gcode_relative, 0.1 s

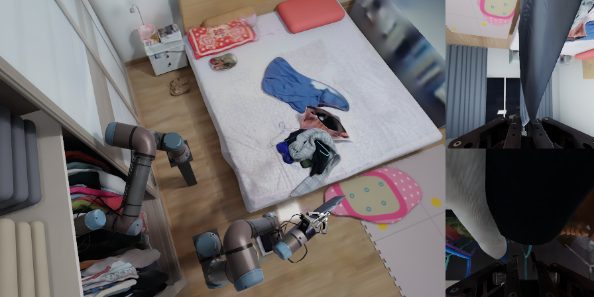R 675 88 884, 99 2 -12, -2 100 0, 24. L -624 397 697, -96 -26 -7, 26 -97 0, 5. Camera -74 370 1977, -13 -36 -93, -94 34 0

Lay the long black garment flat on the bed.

T1 G91 G1 X0.0 Y0.0 Z0.0 A0.0 B0.0 C0.0 S24.1
T2 G91 G1 X0.0 Y0.0 Z0.0 A0.0 B0.0 C0.0 S0.0
